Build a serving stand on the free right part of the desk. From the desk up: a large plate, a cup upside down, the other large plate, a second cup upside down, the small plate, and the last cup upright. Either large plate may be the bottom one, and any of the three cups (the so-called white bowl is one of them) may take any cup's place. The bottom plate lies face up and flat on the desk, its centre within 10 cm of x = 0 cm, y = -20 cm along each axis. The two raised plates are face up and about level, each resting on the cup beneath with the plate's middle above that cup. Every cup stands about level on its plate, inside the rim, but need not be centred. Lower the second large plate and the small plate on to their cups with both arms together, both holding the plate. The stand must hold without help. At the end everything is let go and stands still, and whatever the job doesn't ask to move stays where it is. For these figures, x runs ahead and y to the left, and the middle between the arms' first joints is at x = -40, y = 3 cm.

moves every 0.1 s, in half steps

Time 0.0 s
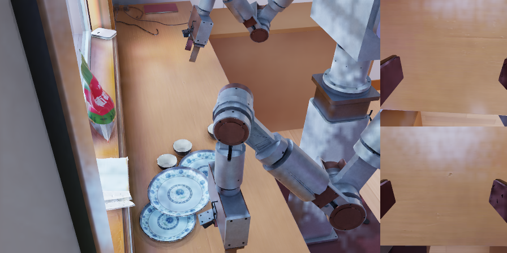C538 R498683595471596494482501598084e566672623 L517681383501600499482501598084e577659387

R501500486498502500500
R506506479496504497500 L499496496
R509508449490508498500 L499496496
R512510421484512497500 L501498496
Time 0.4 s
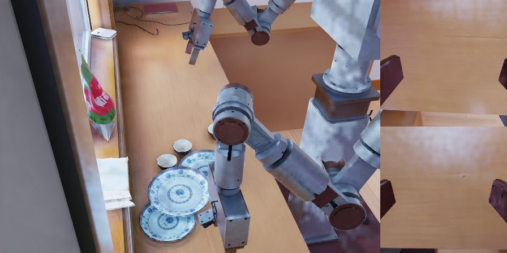C538 R498683586470595489486507599084e567673617 L517681383501600499483501598084e577659387

R512510399480512496493
R515510385478514498493
R515510381478514496490
R517512381479514494492e529506430
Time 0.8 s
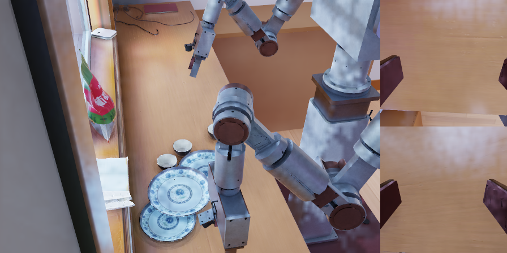C538 R500683564469592478494522597073e571675601 L517681383501600499483501598084e577659387

R515512383477514494491e534504433
R515512383477512494493
R517512381479512494490
R517512381479512494492
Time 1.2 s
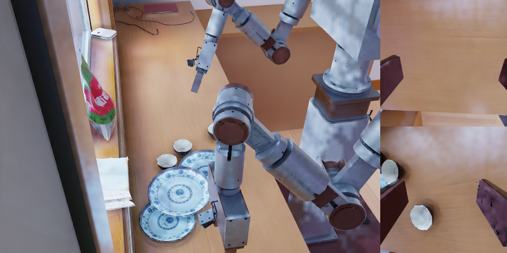C538 R502684534469587462506541591060e580675584 L517681383501600499482501598084e577659387

R515512381477514492490
R515512383477514490492e527494460
R517512381477510490490e519496473
R515512383479510492492
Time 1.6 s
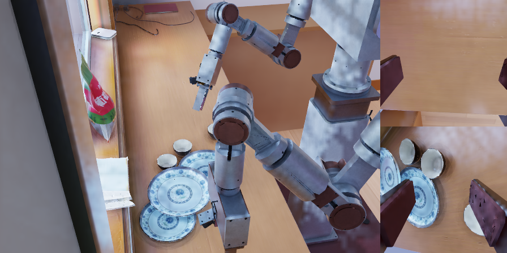C538 R504685508469581450517557581046e586673574 L517681383501600499482501598084e577659387

R517512383479512490491
R517512381477510490493e510494477
R515512395479508490490e494500497
R512512411485506491492
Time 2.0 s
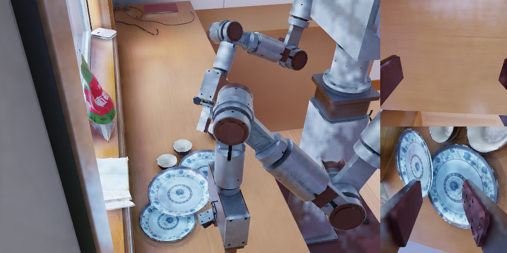C538 R507686483470573439527568568033e589671568 L517681383501600499482501598084e577659387

R509512441491506492490
R508512465495502495492e481506517
R506512487e477510528
R504510503
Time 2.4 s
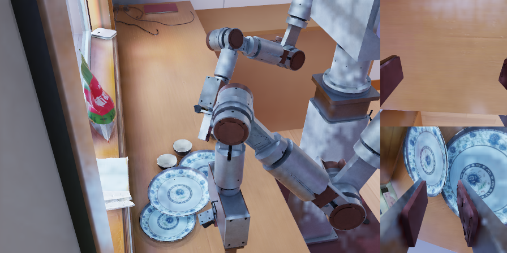C538 R508686475471571436530571564025e588671567 L517681383501600499482501598084e577659387

R503510505
R503512505
R503512505
R503510505
R502506502
R502504502
hold
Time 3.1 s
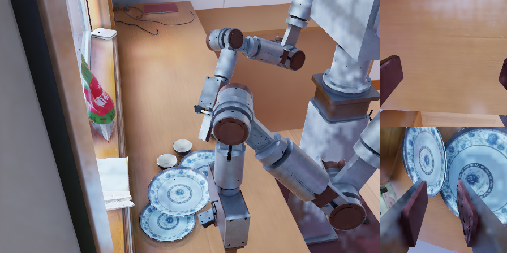C538 R508687475471571436530570565025e588671567 L517681383501600499482501598084e577659387

hold
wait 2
R495510495
R492518488
R482532476e464504522
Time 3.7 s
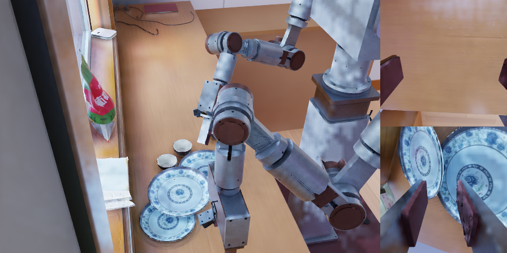C538 R507690473471572436530570565025e587671568 L517681383501600499482501598084e577659387

R473548467e451504524
R470558462
R469558456502500502500
R478548464
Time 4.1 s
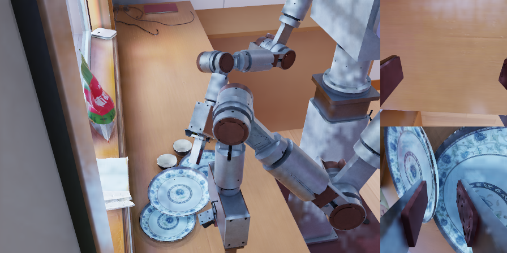C538 R501703466471572437530569566025e579671569 L517681383501600499482501598084e577659387

R485532469e460496507
R491520482e460498517
R495508493
R496504497
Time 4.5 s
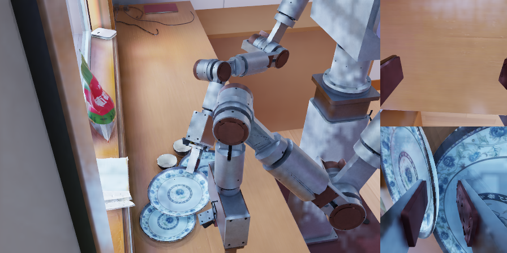C538 R499706462471572437529569566025e574670570 L517681383501600499482501598084e577659387

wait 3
R500498498
hold
R500496498
R501494496e475500514
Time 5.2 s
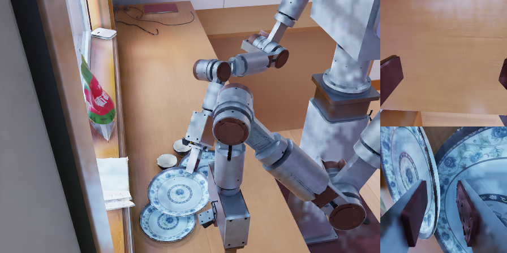C538 R500706461471572437530569566025e574670570 L517681383501600499482501598084e577659387

R501496496e471500517
hold
hold
hold
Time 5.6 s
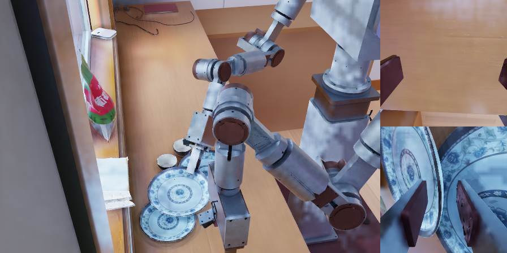C538 R500706461471572437529569566025e571670572 L517681383501600499482501598084e577659387

R500498498500500500475
R500498498500500500475
R500500500500500500493
hold
